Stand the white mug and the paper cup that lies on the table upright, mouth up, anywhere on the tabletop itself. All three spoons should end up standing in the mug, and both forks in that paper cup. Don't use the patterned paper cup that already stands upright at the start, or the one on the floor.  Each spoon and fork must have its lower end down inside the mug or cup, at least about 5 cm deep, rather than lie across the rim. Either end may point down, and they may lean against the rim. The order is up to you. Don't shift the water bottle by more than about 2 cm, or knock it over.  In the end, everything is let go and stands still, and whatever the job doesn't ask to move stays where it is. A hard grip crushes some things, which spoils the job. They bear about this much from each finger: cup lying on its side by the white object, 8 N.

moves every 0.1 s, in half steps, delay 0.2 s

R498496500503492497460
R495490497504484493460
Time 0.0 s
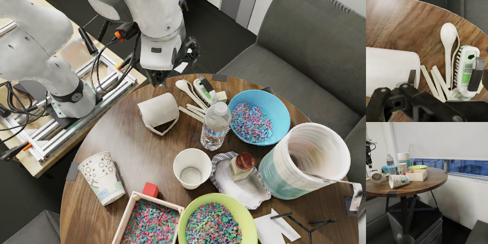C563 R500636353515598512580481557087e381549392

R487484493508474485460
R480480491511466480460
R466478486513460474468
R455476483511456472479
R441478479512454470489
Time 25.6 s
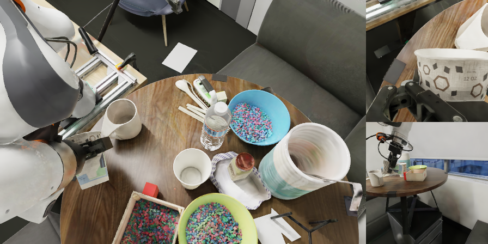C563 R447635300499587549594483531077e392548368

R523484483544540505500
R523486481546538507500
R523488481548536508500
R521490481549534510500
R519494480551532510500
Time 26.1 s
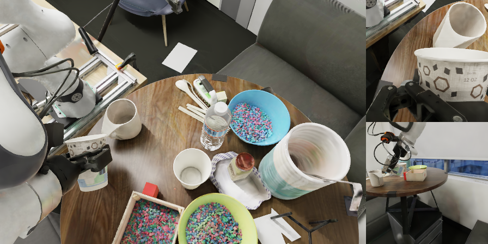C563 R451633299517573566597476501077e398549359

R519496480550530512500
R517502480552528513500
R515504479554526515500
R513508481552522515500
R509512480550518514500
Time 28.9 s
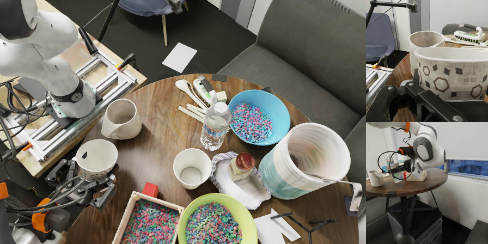C563 R456636296541524588591500458077e414563333

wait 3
R503508503502500499500
R503512505507500496500
R502520507514500493500
R502528509516500492500
R499532504517500490500
R496532499515500489500
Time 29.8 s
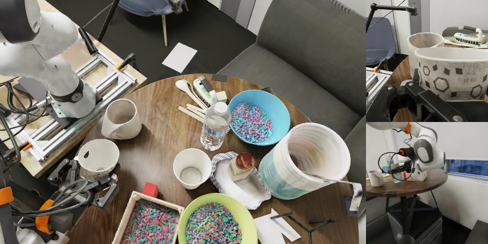C563 R457637297541520589591502458077e415564332

R490526489511500490500
R489520485506500491500
R489510485502500492500
R490508483500498492500
R492506484498498491500
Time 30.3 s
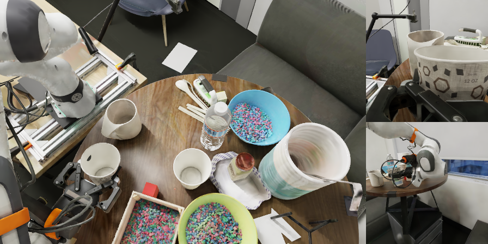C563 R457642297542511590591504458077e418569327

R492506484498498493500
R492508484498498493500
R491508485498498493500
R492506490499498494500
R494504492499498494500
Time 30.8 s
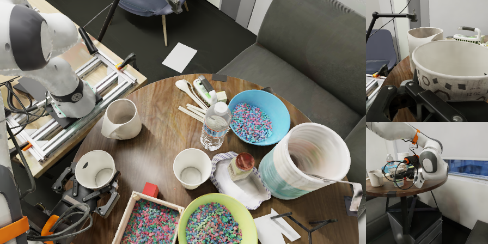C563 R456643294542511590591503458077e418571324

R495504497499500494510
R495502497498500493510
R496502499498500493508
R496500499498500493500
R496500499498500493500
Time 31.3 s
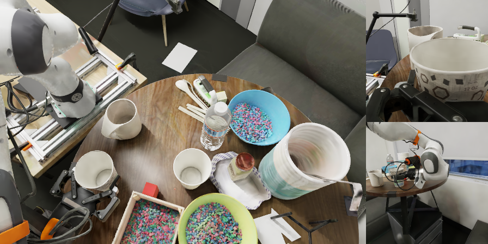C563 R456644294541511590591504458087e418572323

R496500499498500493500
R496500499498500493500
R496500499498500493500
R496500499499500494500
hold
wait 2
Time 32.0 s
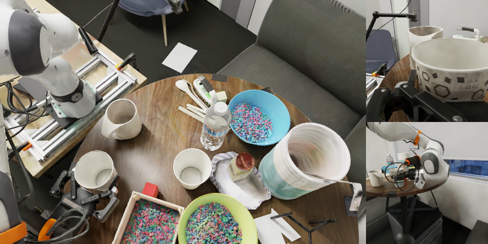C563 R455644293542510590591501458087e418572323

hold
hold
hold
hold
hold
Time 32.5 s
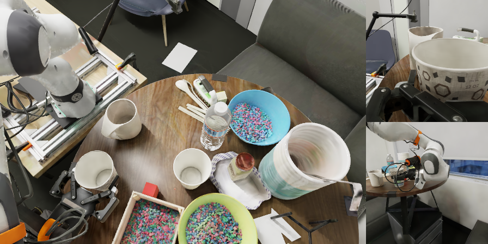C563 R455644293542509590591500458087e417572322

R493500488
R485500476
R478498455
R469496441
R466486430500498502500
R465478425498496501500
R474458432488496497500
R482442440481494495500
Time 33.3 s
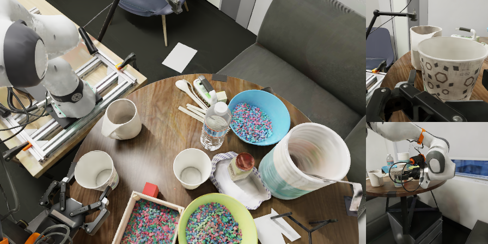C563 R451642286543511590590498457087e415575319

R496428464469494490500
R508422483458492486500
R522424512452490484500
R528432528447490483500
R542448547444488484460
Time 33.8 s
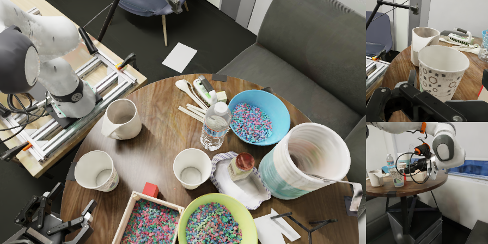C563 R448631277542521588591486461087e412574319

R548462565445488482460
R556478582445486482460
R559490595447486481460
R559500603449484481460
R556508608452484484466
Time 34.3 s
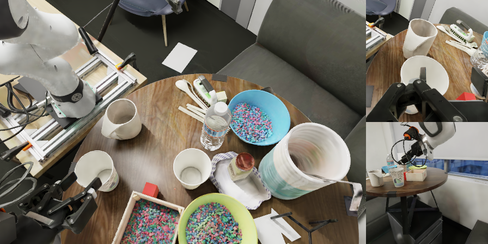C563 R456621282537547580591466478058e410561335

R541512593462488487476
R539518592464488487486
R540526590464488487500
R535528583467488490500
R540532588467486492500
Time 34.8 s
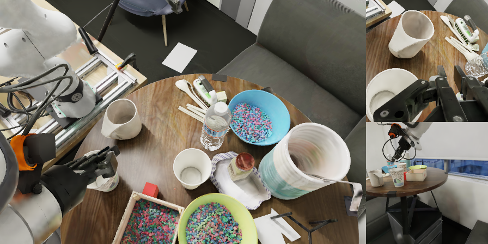C563 R467620295534564569589455498018e402551355

R542534589465484491500
R539534584467484492500
R539538586465482491500
R539540586465480493500
R534542580467482494500
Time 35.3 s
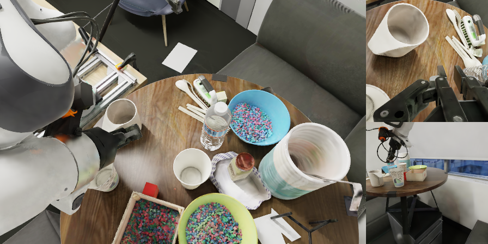C563 R477623308530576558586453517018e395547368

R536544581467480494500
R536548581465478493500
R531546574468480494500
R531550574466478496500
R531554574464476497500
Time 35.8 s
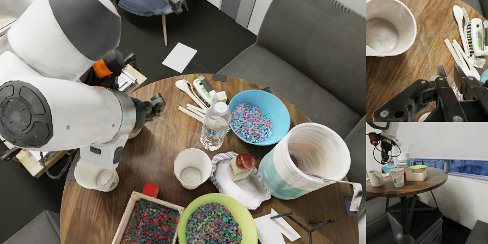C563 R486628321526586545582456537018e389547377

R524548562467478498500
R525552564465476500500
R526556560465474500500
R517548547471480499500
R514550545471478501500
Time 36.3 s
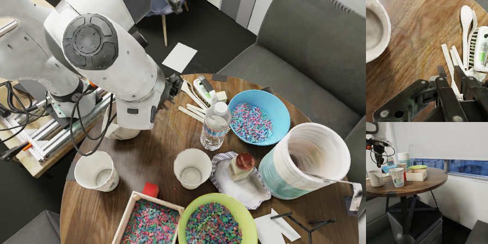C563 R494635332521593530574465558018e386547383

R510546535470480503500
R508544533472480503500
R505542530474480504500
R503540523477484503500
R500538516479486503500
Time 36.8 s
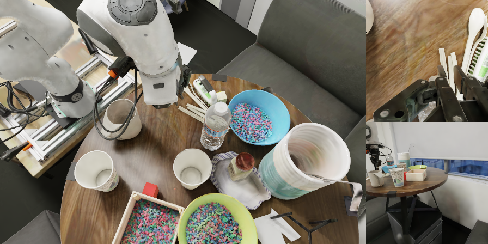C563 R499642340516598515564478574018e387548385

R499536514481488503500
R497530512485492502500
R498530510487492503500
R498530508487492503500
R498532508485490502500
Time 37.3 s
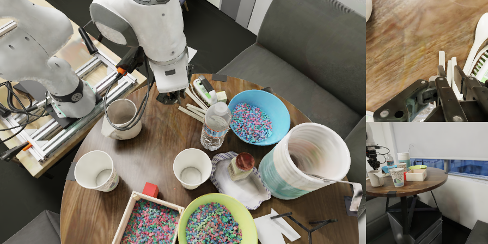C563 R501646342512599504556489582018e387548387

R498530508489494503500
R496526507493498502500
R495520505
R495516503
R495516503
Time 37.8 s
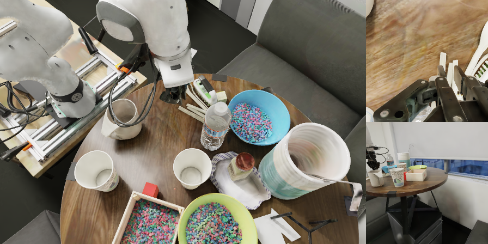C563 R501649343510599499552496585018e388548387

R495514505
R495512505
R495510505
R497510503
R497508503
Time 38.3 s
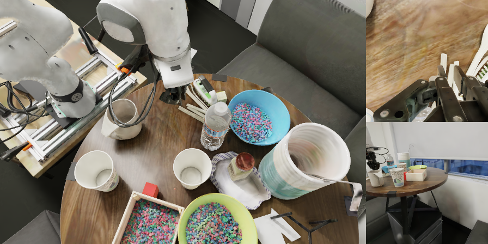C563 R501650343510599498552496585018e388548387

R497508503
R496506501
R496506501
R496506501
R498506501
R498504501
R498504501
R498502501
R498502500
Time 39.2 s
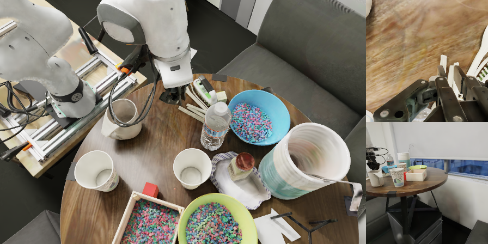C563 R501650343510599498552497585018e388548387

R498502500
R496502499
R496502499
R496502499
R498502500
R498502500
hold
R498514501
R498524501
R496536501
R498540500
R498536500
R500532500
R502526500
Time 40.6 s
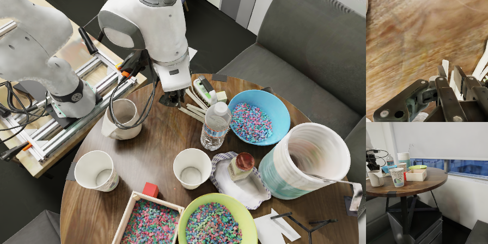C563 R500655343510599498553497585018e389548386

R502524500
R502520500
R502522500
R502522500
R502518500
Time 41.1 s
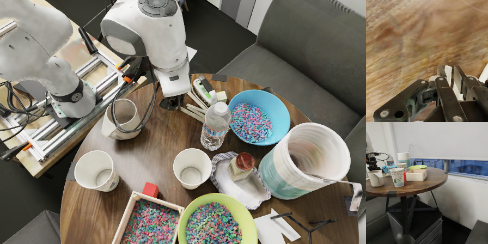C563 R500659343510599498552496585018e391547385

R502512500
R502506500
R502504500
hold
hold
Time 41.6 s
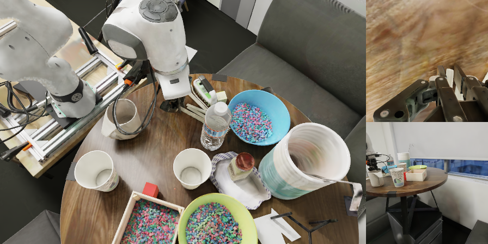C563 R501661343510599498553496585018e392547384

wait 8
R501502502500500500481
R501504502500500500481
R500504502500500500484
R500502502500500500491
R498502501500500500491
R498502501500500500491
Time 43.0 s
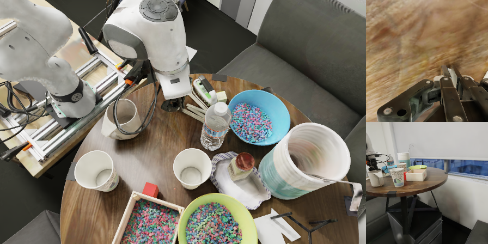C563 R501661343511599497552497585008e392547384

R498502501
R498502501
R498502501
R498502501
R498502501
R498502501
R498502501
R498502501
R498502501
R490492506
R483482510
R474468514499496504491
R465452518498494508491
R459436515494488517491
R457422508488482522491
R459412500485474529491
R461406492483470535491
R459400484484468539491
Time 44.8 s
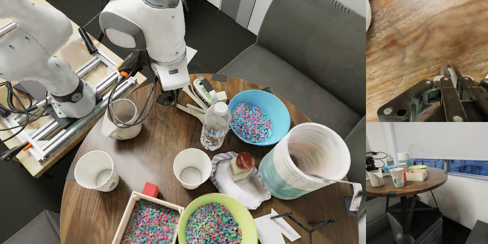C563 R495657346503600494548503588008e388548387

R458394477486466542491
R454388470487466544491
R450386467489466545491
R449384465492468548491
R447382462494468548491
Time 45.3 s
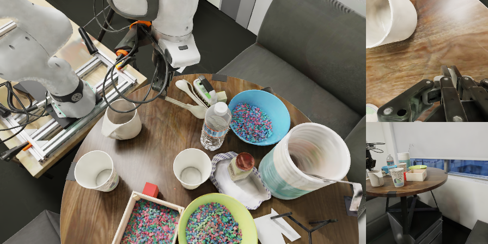C563 R487644343482597481527523593008e387548389

R446380460496468549491
R445380458498470551491
R443380457500472551491
R443380457502472552491
R444382459504474552491
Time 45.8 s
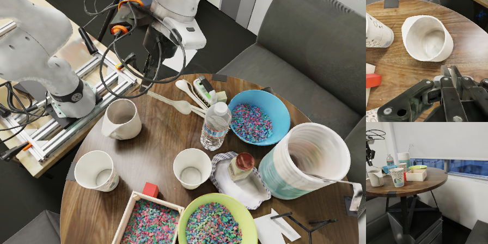C563 R476627337460586470501534594008e390548388

R446384460506476553491
R447390462507478553491
R449394465507480553491
R452404468509480554491
R454410470509482554491
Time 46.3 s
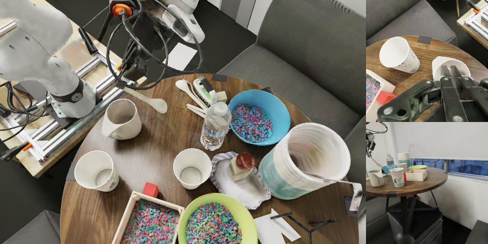C563 R465610329440570460476532592008e393547386

R459420475511484556491
R464426481511486556491
R470438487511490554491
R476448490512492552491
R483458494513494547492
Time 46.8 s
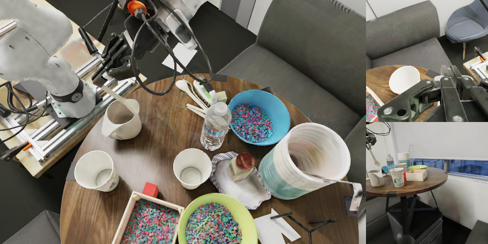C563 R457599323426548453456519588008e398547383

R486464497512496542500
R489468501509500529500
R500500500500500500500
R500500500500500500500
R498496501
